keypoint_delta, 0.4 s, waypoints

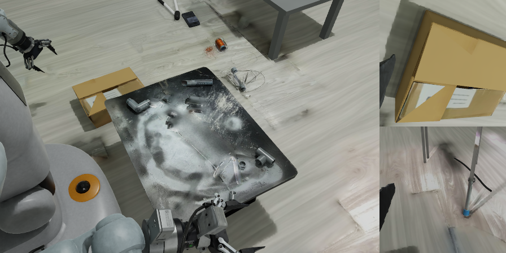R 145 648 246, 94 27 21, 22 1 -98, 92. L -600 843 1029, 29 91 29, 53 -40 75, 91. Camera 1096, 0 78 63, 100 0 0

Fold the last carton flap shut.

done
